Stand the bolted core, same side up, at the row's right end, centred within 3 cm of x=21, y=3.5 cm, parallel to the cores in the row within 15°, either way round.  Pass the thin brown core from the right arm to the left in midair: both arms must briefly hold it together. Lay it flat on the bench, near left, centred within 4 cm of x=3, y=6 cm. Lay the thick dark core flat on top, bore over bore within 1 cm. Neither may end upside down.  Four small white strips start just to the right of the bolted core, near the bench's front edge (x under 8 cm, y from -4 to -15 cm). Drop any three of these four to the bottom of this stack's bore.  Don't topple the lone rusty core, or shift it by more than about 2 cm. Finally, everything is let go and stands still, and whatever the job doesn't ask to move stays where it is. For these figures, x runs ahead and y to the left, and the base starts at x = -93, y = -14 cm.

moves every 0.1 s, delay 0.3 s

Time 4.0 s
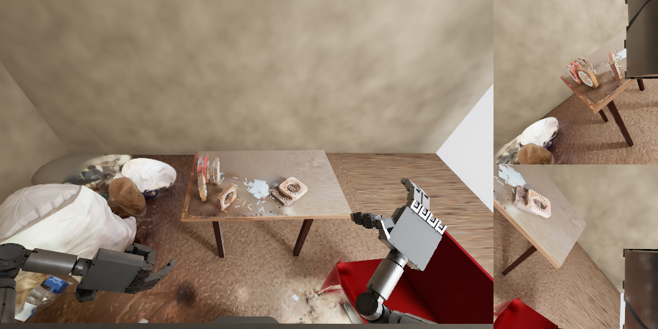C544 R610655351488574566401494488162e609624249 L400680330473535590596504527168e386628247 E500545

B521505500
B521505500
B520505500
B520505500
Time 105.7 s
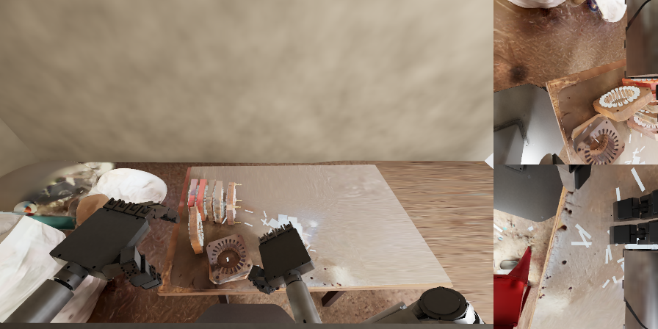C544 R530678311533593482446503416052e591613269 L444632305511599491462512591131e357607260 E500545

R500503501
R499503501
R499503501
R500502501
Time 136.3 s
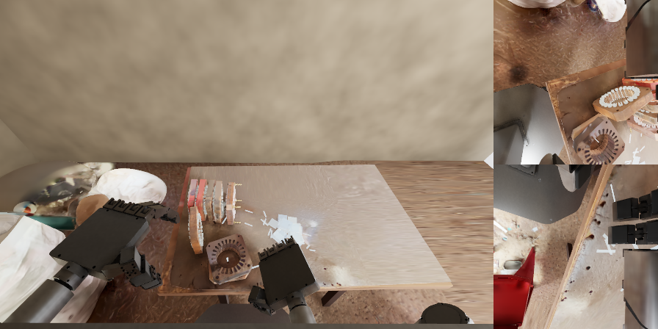C544 R529678299534593483448504415052e591616263 L444632305511599491461512591131e357607260 E500545

R500502500
R500502501
R500502501
R500503501
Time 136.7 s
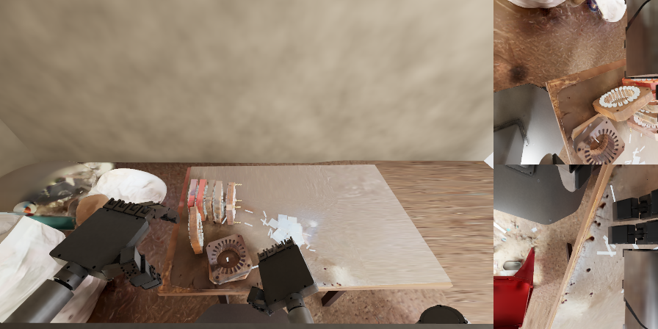C544 R529679299533593484447504415052e590616262 L444632305511599491461512591131e357607260 E500545

R500503501
R500502501
R499502501
hold
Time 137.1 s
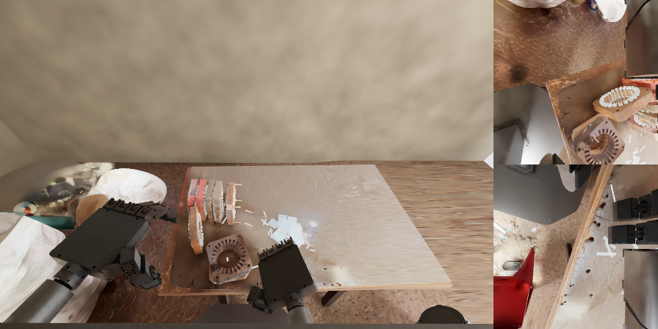C544 R529680299533593484447504415052e590616262 L444632305511599491461512591131e357607260 E500545

hold
hold
hold
hold
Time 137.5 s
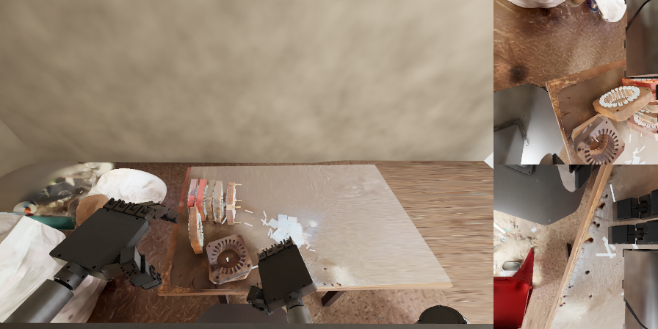C544 R529680300533593484447504415052e589616262 L444632305511599491462512591131e357607260 E500545

R500502500
R500502500499501500500
R500502501
R499502501
R499502501500501501500
hold
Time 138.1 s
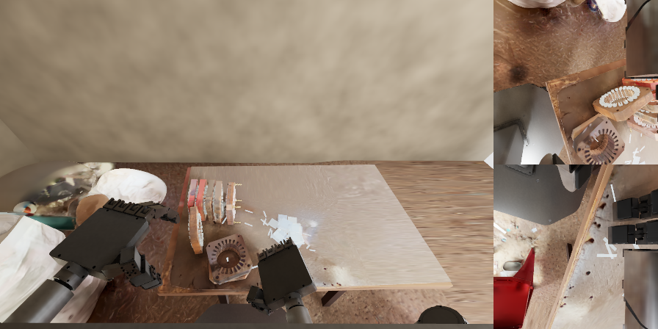C544 R529681300534593483447504415051e589616262 L444632305511599491462512591131e357607260 E500545

R500502501
R500503501
R500503501
hold
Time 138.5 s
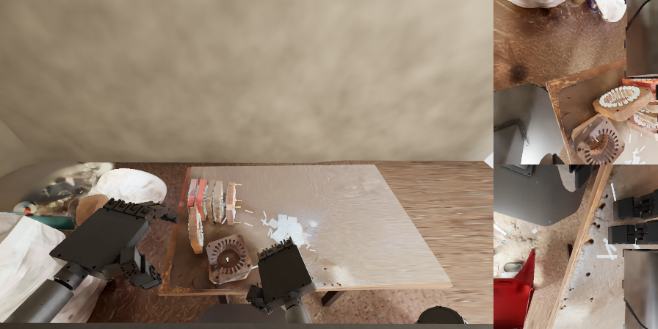C544 R528682300533593483446503416051e589616262 L444632305511599491462512591131e357607260 E500545

hold
hold
hold
hold
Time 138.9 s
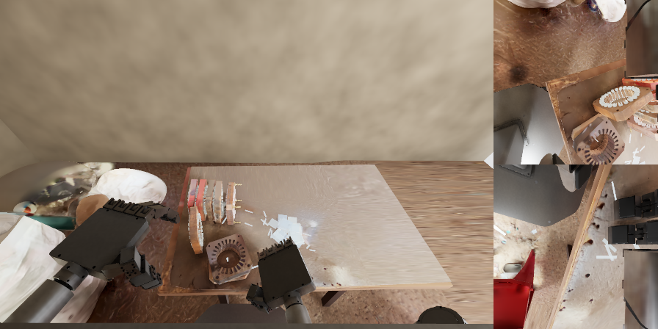C544 R528682301532593483446503416051e590616262 L444632305511599491462512591131e357607260 E500545

R503500502500493500500
R506500504500486500500
R509501505500483499500
R509501506500483499500
R509501507500484500500
R510500508500484500500
R510500509500483499500
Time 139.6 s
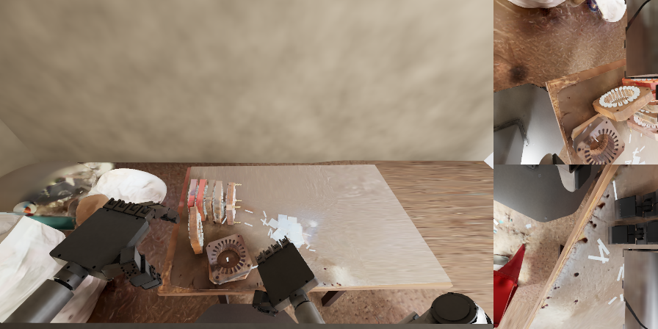C544 R530683301535593489464502407051e599614268 L444632305511599491462512591131e357607260 E500545

R509500509501484499500
R506500507501491500500
R506501506500491499500
R505500505500488499500
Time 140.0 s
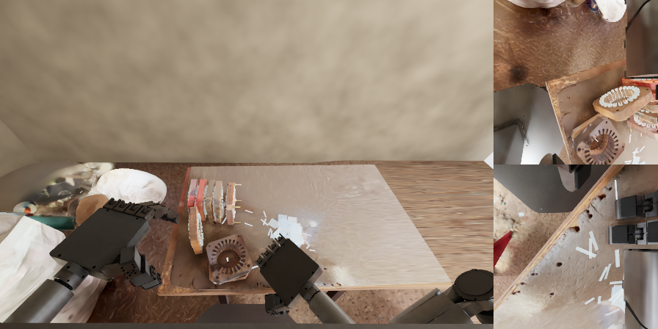C544 R532683303536593498489502401051e612609276 L444632305511599491462512591131e357607260 E500545

R506500506501490500500
R505500506501491500500
R504500506500490499500
R505500506500491499500
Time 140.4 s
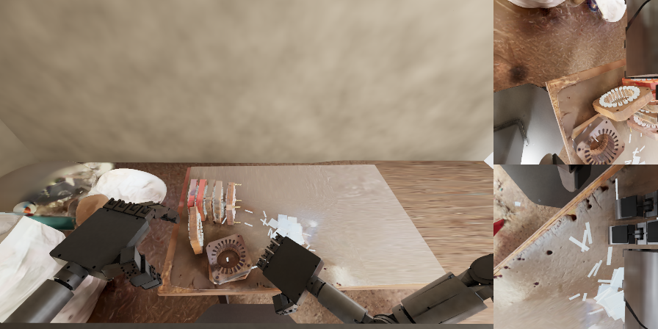C544 R534683305537593504504502400051e618603280 L444632305511599491462512591131e357607260 E500545

R504500505501494500500e512496498
R503500505501494500500e512499496
R503501504500493500500
R502500505500494500500
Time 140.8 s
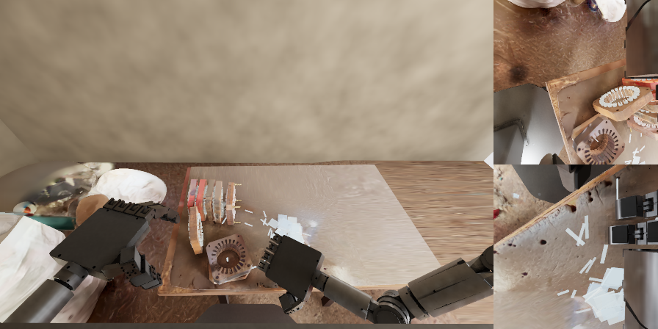C544 R535682307536593509518502402051e623598283 L444632305511599491461512591131e357607260 E500545

R503500505500494500500
R503500504500495499500e507498498
R502500504501496499500e508502495
R501500503
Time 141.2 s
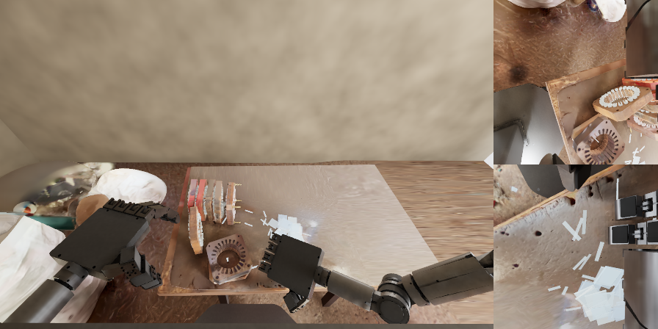C544 R536683307534593512527502404051e626596283 L444632305511599491462512591131e357607260 E500545

R502501503500498500500
R502501502
R502500503500498500500e505502496
R501500502500497500500e506502495
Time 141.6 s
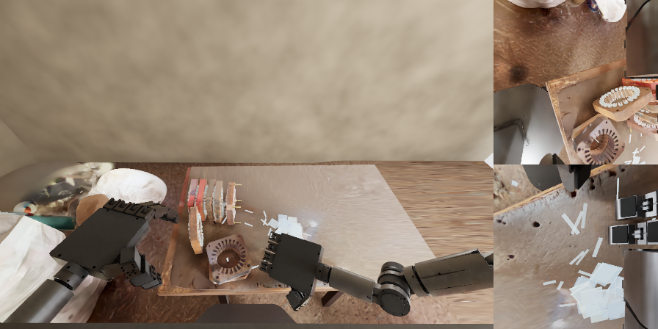C544 R537682309534593514532502405051e628595283 L444632305511599491462512591131e357607260 E500545

R502500503
R502500503501498500500
R501500503500498500500
R501500503500498500500
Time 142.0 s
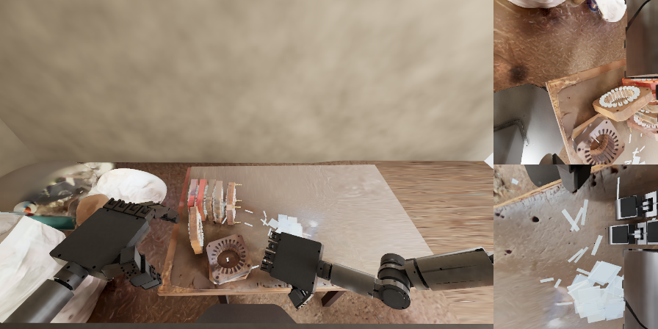C544 R537682310534593515535502407051e629595282 L444632305511599491462512591131e357607260 E500545

R501500503e503502497
R501501502e504504495
hold
hold
